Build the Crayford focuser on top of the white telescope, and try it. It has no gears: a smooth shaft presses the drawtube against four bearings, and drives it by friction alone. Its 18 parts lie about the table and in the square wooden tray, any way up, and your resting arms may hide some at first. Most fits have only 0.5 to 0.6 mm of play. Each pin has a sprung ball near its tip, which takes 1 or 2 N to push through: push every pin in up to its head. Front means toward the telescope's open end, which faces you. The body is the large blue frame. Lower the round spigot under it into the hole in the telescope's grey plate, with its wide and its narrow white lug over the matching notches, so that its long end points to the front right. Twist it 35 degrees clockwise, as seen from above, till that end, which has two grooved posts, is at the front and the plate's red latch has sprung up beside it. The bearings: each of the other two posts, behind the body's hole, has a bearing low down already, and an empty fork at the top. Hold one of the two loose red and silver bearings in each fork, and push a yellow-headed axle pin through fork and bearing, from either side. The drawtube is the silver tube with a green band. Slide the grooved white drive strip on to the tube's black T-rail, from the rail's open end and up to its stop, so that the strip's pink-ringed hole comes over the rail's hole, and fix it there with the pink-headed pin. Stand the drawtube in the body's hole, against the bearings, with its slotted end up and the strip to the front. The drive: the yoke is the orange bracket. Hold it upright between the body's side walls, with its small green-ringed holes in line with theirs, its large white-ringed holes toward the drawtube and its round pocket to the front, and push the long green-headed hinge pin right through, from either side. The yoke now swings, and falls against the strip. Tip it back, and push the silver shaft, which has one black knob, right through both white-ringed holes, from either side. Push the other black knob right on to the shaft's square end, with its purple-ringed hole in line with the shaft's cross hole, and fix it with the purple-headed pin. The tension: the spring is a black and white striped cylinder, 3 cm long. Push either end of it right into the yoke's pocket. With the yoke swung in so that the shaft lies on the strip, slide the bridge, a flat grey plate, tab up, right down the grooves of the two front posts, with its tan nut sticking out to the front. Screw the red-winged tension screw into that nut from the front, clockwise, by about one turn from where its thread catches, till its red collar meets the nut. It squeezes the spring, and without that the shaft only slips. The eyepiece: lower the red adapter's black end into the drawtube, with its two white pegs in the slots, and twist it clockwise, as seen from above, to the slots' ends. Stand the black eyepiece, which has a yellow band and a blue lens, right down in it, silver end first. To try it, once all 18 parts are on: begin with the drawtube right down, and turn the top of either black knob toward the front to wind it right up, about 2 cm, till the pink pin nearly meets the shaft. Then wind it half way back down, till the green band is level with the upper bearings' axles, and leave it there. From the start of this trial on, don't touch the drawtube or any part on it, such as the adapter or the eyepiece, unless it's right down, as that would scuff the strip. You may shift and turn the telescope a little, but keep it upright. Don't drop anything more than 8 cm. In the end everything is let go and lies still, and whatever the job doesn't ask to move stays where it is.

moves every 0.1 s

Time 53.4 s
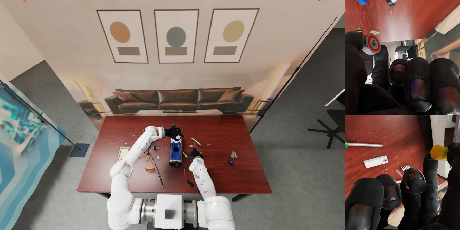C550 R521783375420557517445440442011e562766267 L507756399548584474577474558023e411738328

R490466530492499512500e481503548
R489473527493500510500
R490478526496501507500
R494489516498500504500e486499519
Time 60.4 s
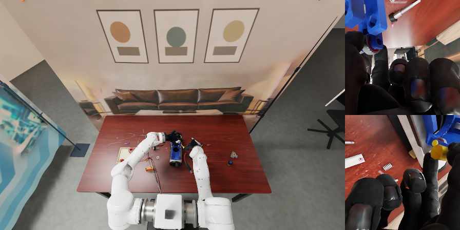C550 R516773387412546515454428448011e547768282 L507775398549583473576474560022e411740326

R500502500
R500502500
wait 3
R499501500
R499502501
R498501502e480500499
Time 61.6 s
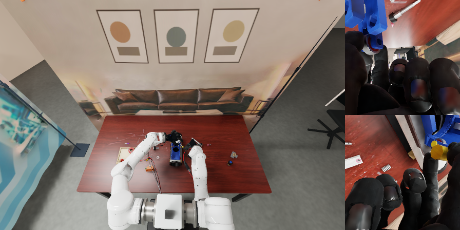C550 R515774388412546515454428448011e539767283 L507775398549583473576474560022e411740326

R500499502e491499500
Re491499499
hold
hold
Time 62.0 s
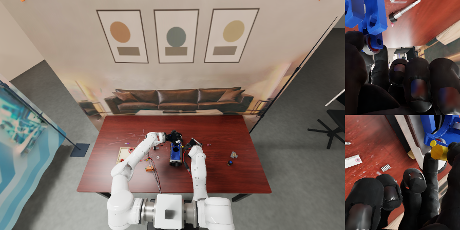C550 R515774388412545515454428448011e537767283 L507775398549583473576474560022e411740326

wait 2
R498500503
R496500505
R495499507
R495499507e486497505
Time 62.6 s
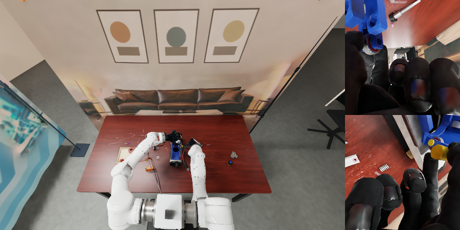C550 R514774390412546515454428448011e536767285 L507775398549583473576474560022e411740326

R494499507e485497505
R494499507
R495499507
R495499507
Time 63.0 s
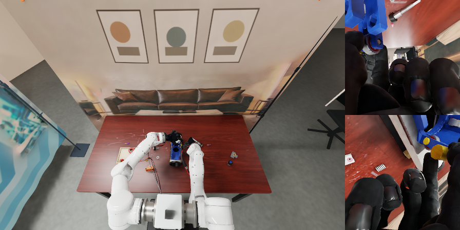C550 R512774393412546515454428448011e533766287 L507775398549583473576474560022e411740326

R496499505
R496499505
R496499505
R496499504
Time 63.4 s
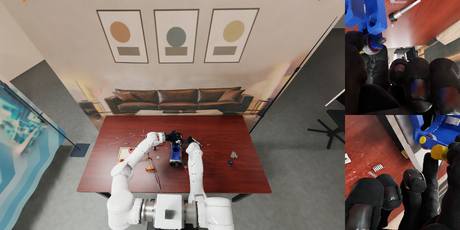C550 R511774394412546515454428449010e532765288 L507775399549583474576474560022e411740326

R498499502
R498499502
R498499501
R498499501
R498499501
R498499501
R498499501
R498499501
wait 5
R499499500500500501522
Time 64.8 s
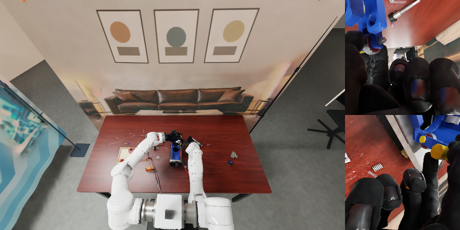C550 R510774395412546515454428449012e532765288 L507775399549583474576474560022e411740326

R499499500500500501522
R499499500500500501511
hold
hold
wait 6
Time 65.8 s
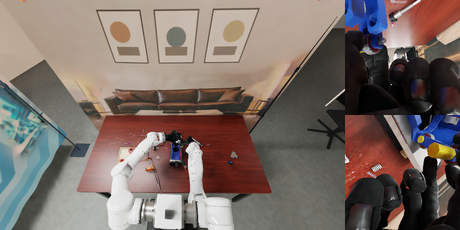C550 R510773395412545515454428449024e532765288 L507775398549583473576474560022e411740326

L500500501500500500514
L500500500500500500514
L499500500500500501507
L498500501
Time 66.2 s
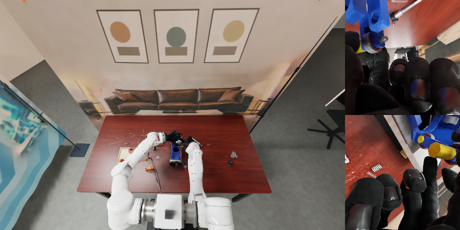C550 R510773395412545515454428449024e532765288 L508775398549583473576475560029e411740326

L498500502
L498500502
L498501501
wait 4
Le509511495
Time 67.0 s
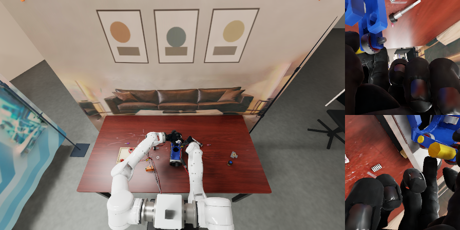C550 R510773395412545515454428448024e532765288 L507775399548584474576475560029e412741326

Le518521489
L504497499e526526487
L504499498e526522488
L501502499
